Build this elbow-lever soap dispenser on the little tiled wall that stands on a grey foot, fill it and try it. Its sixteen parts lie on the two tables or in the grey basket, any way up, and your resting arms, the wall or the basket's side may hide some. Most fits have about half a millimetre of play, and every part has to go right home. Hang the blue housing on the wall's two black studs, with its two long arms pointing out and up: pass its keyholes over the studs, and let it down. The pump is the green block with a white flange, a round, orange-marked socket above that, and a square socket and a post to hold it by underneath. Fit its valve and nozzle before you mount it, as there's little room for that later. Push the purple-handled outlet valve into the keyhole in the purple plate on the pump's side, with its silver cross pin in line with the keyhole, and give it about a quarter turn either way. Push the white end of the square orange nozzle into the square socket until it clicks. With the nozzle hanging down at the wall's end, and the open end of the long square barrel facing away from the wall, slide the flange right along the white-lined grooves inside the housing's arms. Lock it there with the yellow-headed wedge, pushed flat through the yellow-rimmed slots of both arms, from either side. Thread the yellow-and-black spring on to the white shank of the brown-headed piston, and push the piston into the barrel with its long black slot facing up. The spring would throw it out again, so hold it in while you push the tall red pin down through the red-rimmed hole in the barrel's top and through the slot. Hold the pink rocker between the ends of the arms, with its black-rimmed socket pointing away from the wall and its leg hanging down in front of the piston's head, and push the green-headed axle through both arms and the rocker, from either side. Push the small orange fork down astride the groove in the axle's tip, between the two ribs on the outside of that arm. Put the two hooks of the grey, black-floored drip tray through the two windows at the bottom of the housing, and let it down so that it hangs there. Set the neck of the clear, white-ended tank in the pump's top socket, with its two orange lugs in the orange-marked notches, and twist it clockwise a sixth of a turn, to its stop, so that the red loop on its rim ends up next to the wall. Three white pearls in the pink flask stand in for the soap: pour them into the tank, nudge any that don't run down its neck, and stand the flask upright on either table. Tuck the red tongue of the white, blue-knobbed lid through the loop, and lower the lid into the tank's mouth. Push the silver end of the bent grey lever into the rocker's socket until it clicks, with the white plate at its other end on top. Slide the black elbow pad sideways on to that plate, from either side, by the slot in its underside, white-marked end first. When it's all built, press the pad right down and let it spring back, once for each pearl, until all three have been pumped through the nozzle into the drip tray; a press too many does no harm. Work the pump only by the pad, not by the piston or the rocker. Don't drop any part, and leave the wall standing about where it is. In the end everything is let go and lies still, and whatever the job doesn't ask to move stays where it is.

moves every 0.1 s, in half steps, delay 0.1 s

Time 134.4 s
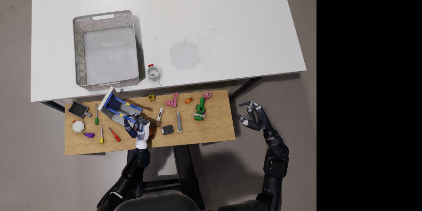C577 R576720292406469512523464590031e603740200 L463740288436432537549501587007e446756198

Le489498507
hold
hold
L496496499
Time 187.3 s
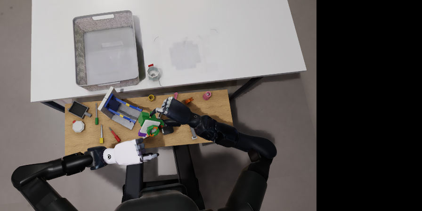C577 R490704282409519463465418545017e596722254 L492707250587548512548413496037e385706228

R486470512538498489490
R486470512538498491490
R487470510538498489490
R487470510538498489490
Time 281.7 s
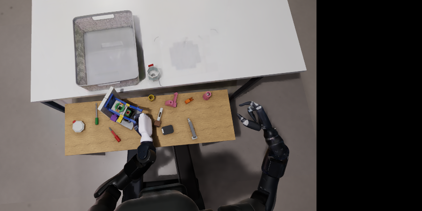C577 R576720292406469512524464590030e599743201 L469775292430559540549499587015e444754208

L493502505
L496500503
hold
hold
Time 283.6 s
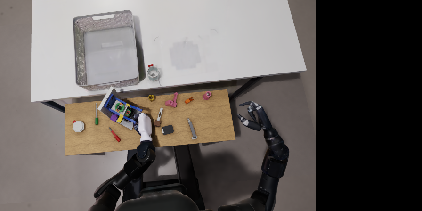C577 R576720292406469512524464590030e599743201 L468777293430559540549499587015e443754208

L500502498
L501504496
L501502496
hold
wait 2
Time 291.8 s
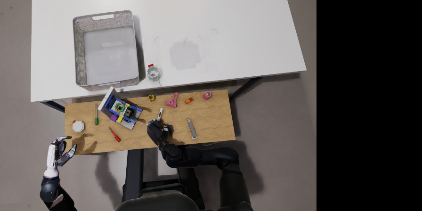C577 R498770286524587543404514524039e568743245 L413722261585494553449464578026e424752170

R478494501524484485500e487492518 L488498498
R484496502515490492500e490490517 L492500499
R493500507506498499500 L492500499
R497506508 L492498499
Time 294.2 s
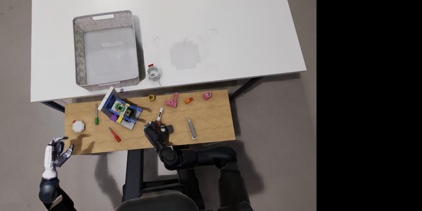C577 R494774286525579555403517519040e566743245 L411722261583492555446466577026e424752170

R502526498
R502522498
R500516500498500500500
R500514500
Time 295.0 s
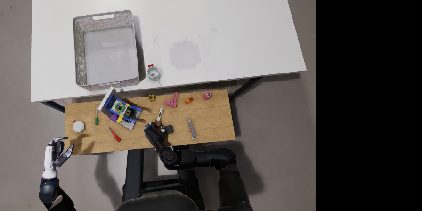C577 R494781286526580555403518519040e566745243 L411722261583492555446466577026e424752170

R502504500
hold
hold
R500498500498500500460
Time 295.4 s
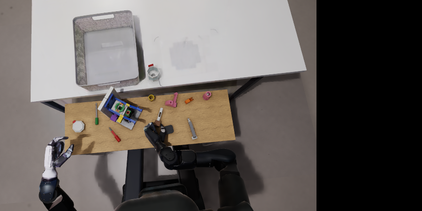C577 R495781286526580555404518519040e566745243 L411722261583492555446466577026e424752170

R500498500498500500460
R500500500500500500478
R500502500500500500478
R500500502500500500478
R500474502498500502490
R498448502
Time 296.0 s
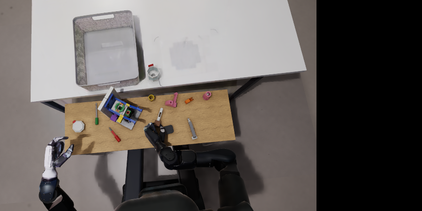C577 R495781285526581553404518519028e566744244 L411722261583492555446466577026e424752170

R497448508487502508490
R496462512474504513490
R497472510472506514490
R495478507470506514490
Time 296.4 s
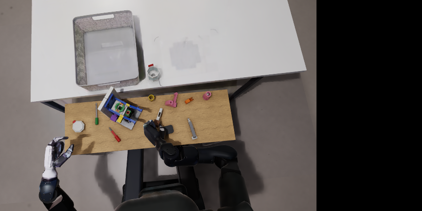C577 R493774286520591537403513519028e567742247 L411722261583492555446466577026e424752170

R497486506483502508490
R501492508
R502498502
hold
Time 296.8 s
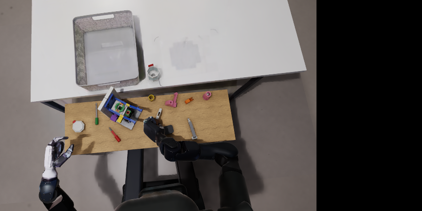C577 R493772286517594529403511520028e567740250 L411722261583492555446466577026e424752170

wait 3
R496490497487502506490
R491482495472504514490
R487470494469504518490
R485468492470502516490e503472535
R484466486468502516490e503470537
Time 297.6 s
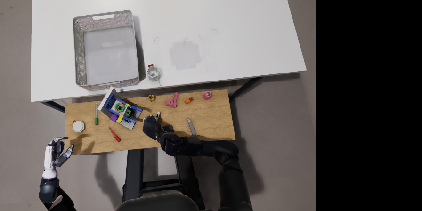C577 R490769282506600505402505519028e567738252 L411722261583492555446466577026e424752170

R487458492470504516490
R487458488470504516490
R487466478468502514490
R485466474468500514490
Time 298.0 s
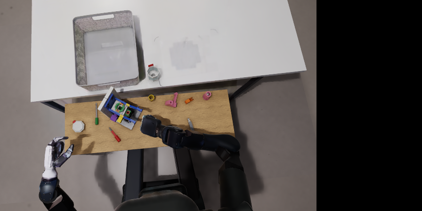C577 R487761278495598481402499520028e567734257 L411722261583492555446466577026e424752170

R484466472466502516490e505476525
R484466470466502514490e509472525
R489462478468502514490
R489462480468502516490
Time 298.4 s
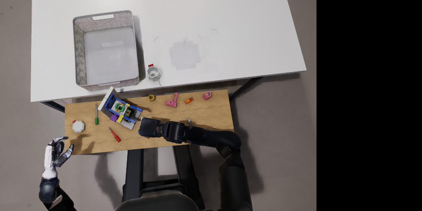C577 R484754271485588456402494521028e567732260 L411722261583492555446466577026e424752170

R488468472466502514490
R488470470466502514490e507488509
R488470470464502513490e509488509
R492468481466504512490
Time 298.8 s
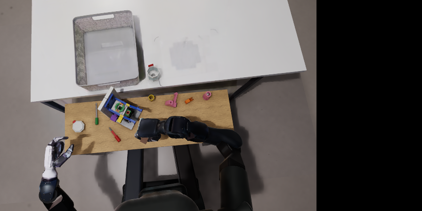C577 R481748264478574437403490522028e567731261 L411722261583492555446466577026e424752170

R492466485466506514490
R491470479464504515490
R491472479462504515490
R491472479462502515490e503508490
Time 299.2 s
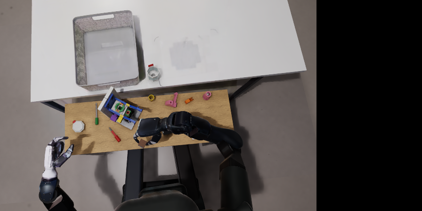C577 R480740260470555422405486527028e568731260 L411722261583492555446466577026e424752170

R491472481462504515490e503508490
R495468491464506515490
R497466496464506515490
R497466494464504515490
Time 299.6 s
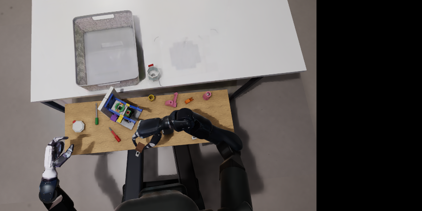C577 R479732257464529411407482532028e568733258 L411722261583492555446466577026e424752170

R497464494461502517490
R500462498463504519490
R502464502463504519490e502514482
R505462505461504519490e504512484
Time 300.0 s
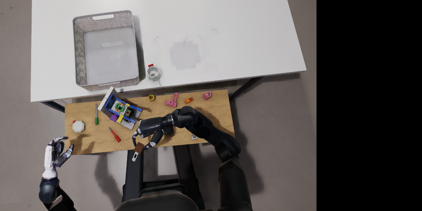C577 R479721256460497408411478539028e567736255 L411722261583492555446466577026e424752170

R510462513465504518490
R512462518465506519490
R514464518463504519490
R515466520463504519490
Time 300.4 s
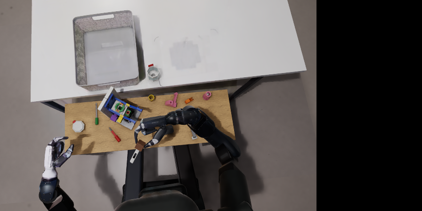C577 R481713258461473412414476545028e568738252 L411722261583492555446466577026e424752170

R517466522465504519490
R521466525465504521490e506510483
R524468530465504521490e510508485
R531472537467506520490
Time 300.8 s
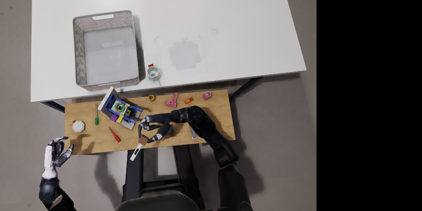C577 R486703263467444424419475553028e567741248 L411722261583492555446466577026e424752170

R537474541467506522490
R537478539467506522490
R537482539465504523490
R541484540465504523490e509510479
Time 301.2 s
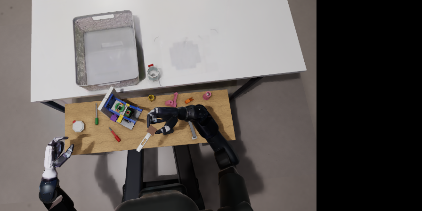C577 R494695272476424439426474562028e568743245 L411722261583492555446466577026e424752170

R543488542467504524490e513508482
R552492545471508522490
R558494550469510524490
R530504528480504513490
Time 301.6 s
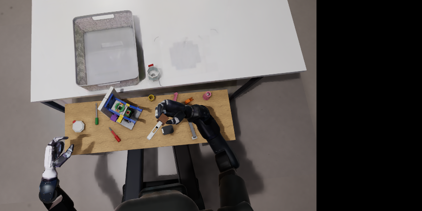C577 R505691281489410458433475570028e568745242 L411722261583492555446466577026e424752170

R527508524482502512490
R537502527479502517490e510504489
R538504529479504517490e512504487
R531508524485506510490
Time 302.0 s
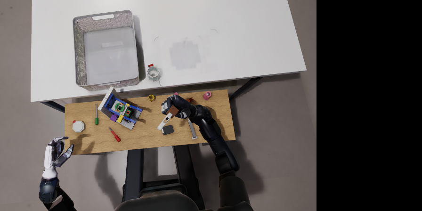C577 R511691286499405469436477573028e569746240 L411722261583492555446466577026e424752170

R529508522487506508490
R522508515489502509490
R518508515491502507490
R515506512493502505490
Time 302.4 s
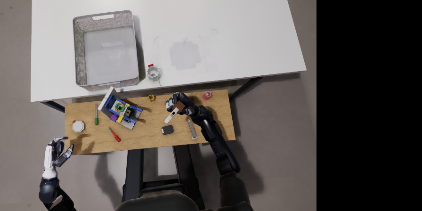C577 R516691289504403475439478576028e570747238 L411722261583492555446466577026e424752170

R513506510493502505490
R513506508493500505490
R513506508493500505490e510500497
R511504508493500505490e510498497
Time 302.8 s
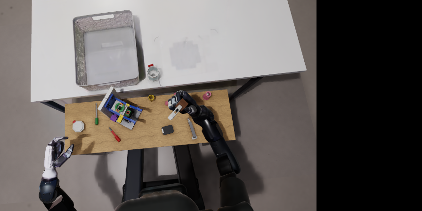C577 R518691291508403479441478577028e570747238 L411722261583492555446466577026e424752170

R507504505
R505504505
R504504503
R504504503
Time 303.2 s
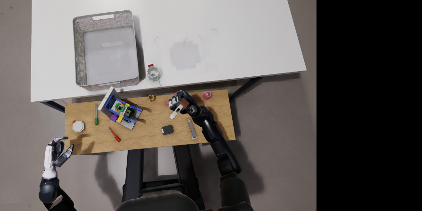C577 R519691291508402480440479578028e571747238 L411722261583492555446466577026e424752170

R502504502
R502504502
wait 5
L491506493497502504516
L482510483493506505516
L508522497487510506509
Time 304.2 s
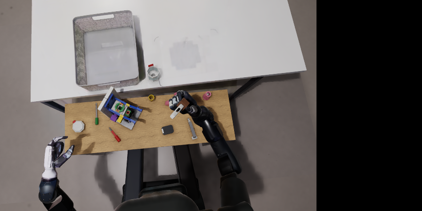C577 R519692292508402480441479578028e571747238 L410723260584494553448467579037e423752169

L540530516481512508500
L561534526479514507500
L565532525483514510500
L565532525486512512500
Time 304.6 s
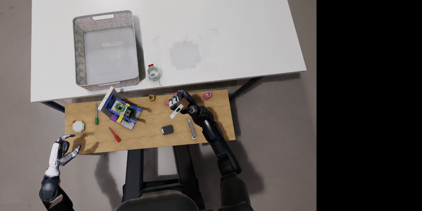C577 R519692292508402480441479578028e571747238 L418730263588506547455476586038e421751169

L565532525486512514500
L542518516493508507500
L541520512494508511500
L550536515491508519500
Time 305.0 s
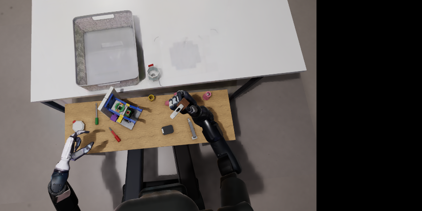C577 R519692292508402480441479578028e571747238 L427736266589518542462479590038e422752171

L562538516489510519500
L565538513491512521500e499502510
L565538511493512523500e499502510
L555534507493512521500
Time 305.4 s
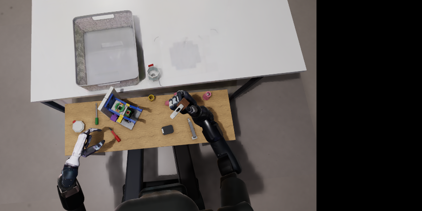C577 R519692292508402480441479578028e571747238 L439745268587535534471480594038e423752172

L552532505495512524500
L558536506496512528500
L548526502497510520500
L550526501499512520500
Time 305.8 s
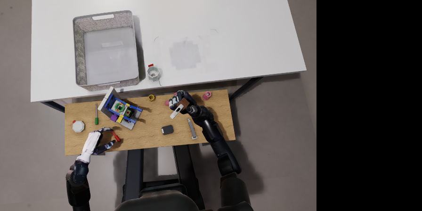C577 R519692292508402480441479578028e571747238 L448752269582550526481480596038e424753174

L556536502500514530500e528510518
L544520500500510518500e532512514
L549512498502512516500
L551526497502514531500
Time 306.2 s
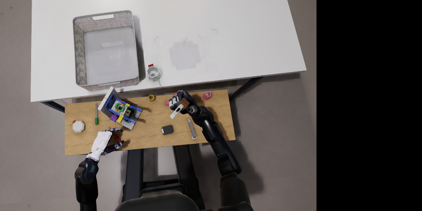C577 R519692292508402480441479578028e571747238 L455757269575562522489479597038e428754176

L562528492504520533500
L564524490506520533500e533508512
L558522492508520533500e537508511
L560516492508520529500
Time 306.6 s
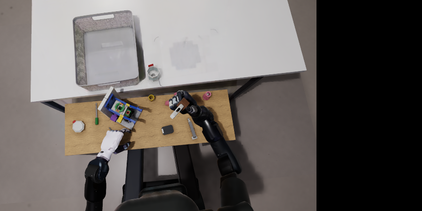C577 R519692292508402480441479578028e571747238 L464763268558579518505475597038e431755178

L553514495510518532500
L549512497512518532500
L548506500514518530500
L544504504514518530500
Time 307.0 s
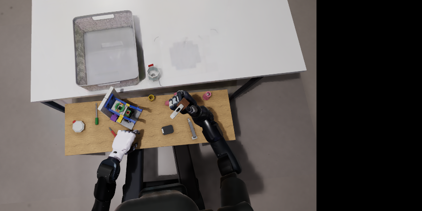C577 R519692292508402480441479578028e571747238 L473767268538591519523471593038e436756180

L543500508516518530500
L541498510518518531500
L541496514520518529500
L538496515520516529500
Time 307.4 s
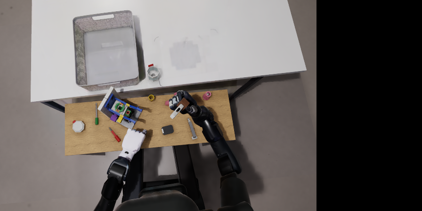C577 R519692292508402480441479578028e571747238 L480767270519594527539467586038e438757183

L536494519520516529500
L537492521523518527500
L535492525523518527500
L533494527523518527500
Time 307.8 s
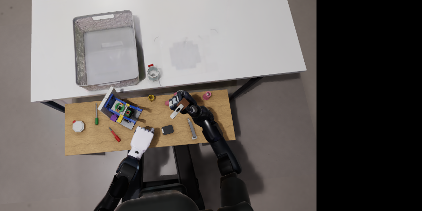C577 R519692292508402480441479578028e571747238 L485766274503592540554465576038e439757188

L530494530523520527500
L528496532523520527500
L523498539522518529500
L521500541522518529500
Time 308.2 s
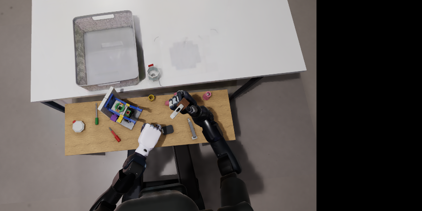C577 R519692292508402480441479578028e571747238 L491765280492584554569465564038e438756195

L516500549522520529500e471484567
L509502554522520529500e466480572
L498502562524518531500
L495502564522516531500
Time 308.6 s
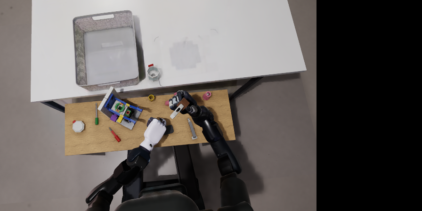C577 R519692292508402480441479578028e571747238 L493765290485572568582471549038e435753206

L493502564522516533500
L491500563522518533500
L489500563520518533500e472464571
L485498563518516533500e475462569
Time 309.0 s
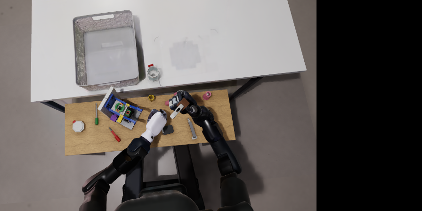C577 R519692292508402480441479578028e571747238 L493766300480560578591481538038e432749216

L488494545515510522500
L487494537512508518500
L488500533510508517500
L485502534510506517500
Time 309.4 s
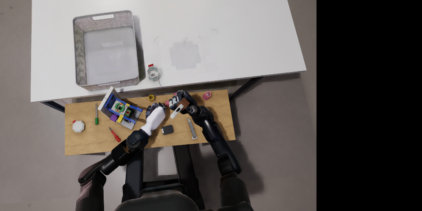C577 R519692292508402480441479578028e571747238 L491766308478549584595493529038e429744225

L488500529508506513500
L494500517505504509500
L492502513
L494508511
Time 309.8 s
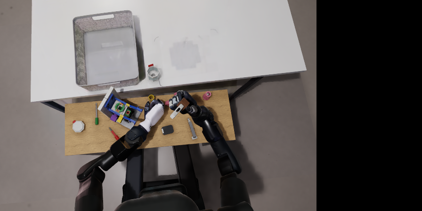C577 R519692292508402480441479578028e571747238 L490766312477545586596497527038e428743228

L496512512
L497512510
L499510510
L501506508
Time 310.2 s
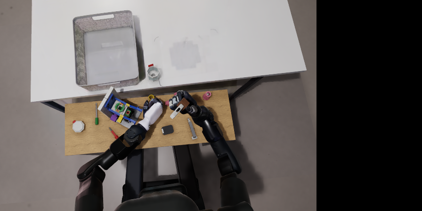C577 R519692292508402480441479578028e571747238 L489769314476545586596498527038e429742229

L501502504
L504498503
L504498503
L502498500
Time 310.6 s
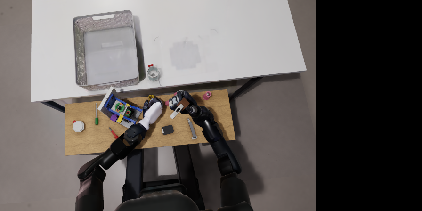C577 R519692292508402480441479578028e571747238 L489770314476544587596498527038e429742229

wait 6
L499508508
L498516514
L498520516
L500514512
L501508508
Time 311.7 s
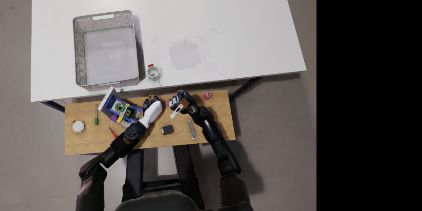C577 R519692292508402480441479578028e571747238 L488773317477544587596498527038e431742230

L501508508
L501510510
L501510510500500498500
L501508510
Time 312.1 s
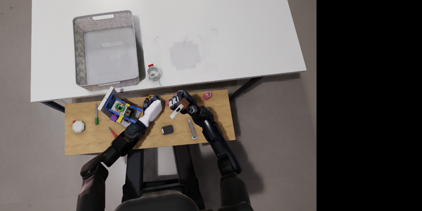C577 R519692292508402480441479578028e571747238 L488774318477544587596498526038e432742231

L499506506
hold
hold
hold
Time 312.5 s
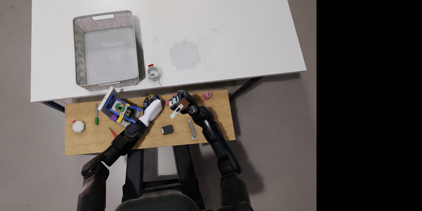C577 R519692292508402480441479578028e571747238 L488775319477544587597498526038e433742231

L502498500498498498460
L502498500498498498460
L500500500500500500478
L498502500500500500478
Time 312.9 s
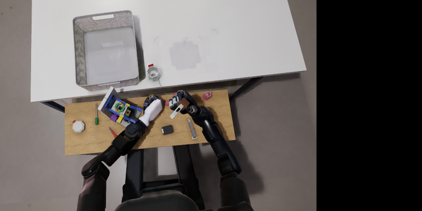C577 R519692292508402480441479578028e571747238 L488775319477544587596498526026e433742231

L498502500500500500478
L500478500498498500490
L500456500
L509452475502504498490
L511462451504506501490
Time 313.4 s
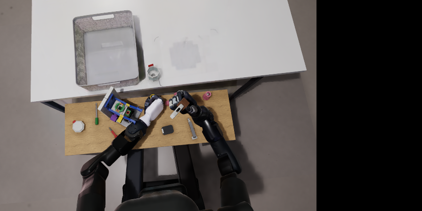C577 R519692292508402480441479578028e571747238 L490770318478544587596497526026e432741231

L512482443502506502490
L516488438502508500490
L517486434504510501490
L518486430506510501490
